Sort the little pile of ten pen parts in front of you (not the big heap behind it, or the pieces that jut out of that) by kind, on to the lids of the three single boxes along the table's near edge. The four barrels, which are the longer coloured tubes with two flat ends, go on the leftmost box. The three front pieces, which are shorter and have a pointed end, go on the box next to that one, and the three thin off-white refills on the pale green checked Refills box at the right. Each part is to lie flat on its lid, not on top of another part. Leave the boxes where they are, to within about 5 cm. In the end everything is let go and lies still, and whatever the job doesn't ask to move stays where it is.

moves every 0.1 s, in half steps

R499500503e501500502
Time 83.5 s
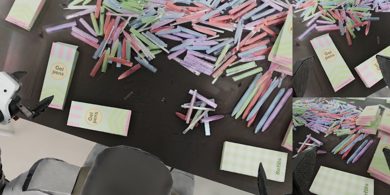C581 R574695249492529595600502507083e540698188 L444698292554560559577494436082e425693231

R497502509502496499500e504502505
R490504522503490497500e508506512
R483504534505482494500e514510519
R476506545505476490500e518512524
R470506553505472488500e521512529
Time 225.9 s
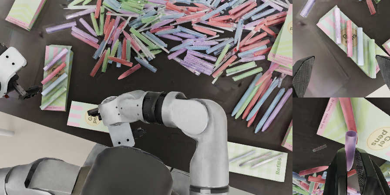C581 R480726279488598513407493463010e525656268 L434714302541584537568499427082e417680241

R451508465509444489491e446506494
R465506475508458491491e458506494
R479504488505474494491e475504495
R491500499503488497491e491500497
hold
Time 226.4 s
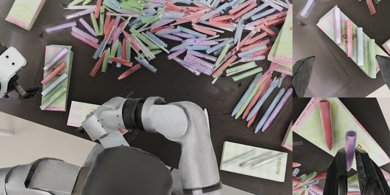C581 R475727274489599513419499441010e517657267 L434714302541584537568499427082e417680241

R499498504
R499498504
R499498504
R499498504
R499498504
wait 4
R496506508
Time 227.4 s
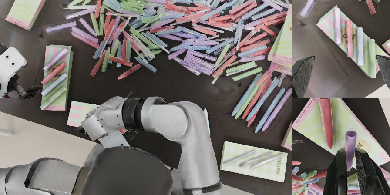C581 R474727274489598514420500441010e517657267 L434714302541584537568499427082e417680241

R491514513
R493520513
R502524506
R507526502
R506526498
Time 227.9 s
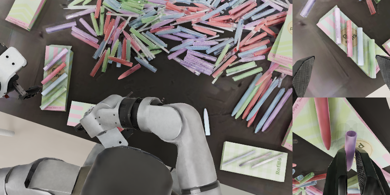C581 R473730276489598514420499440010e515659266 L434714302541584537568499427082e417680241

R504518501500502500514
R503508501500502500507
R504504501
R508504500
R506490498
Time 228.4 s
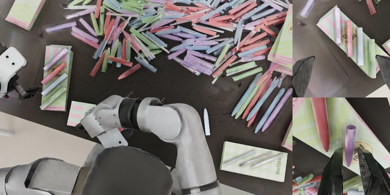C581 R473731276488598515420499441017e515660266 L434714302541584537568499427082e417680241

R506478498
R501474497499500498506
R500480492496500499506
R500490492
R502496493
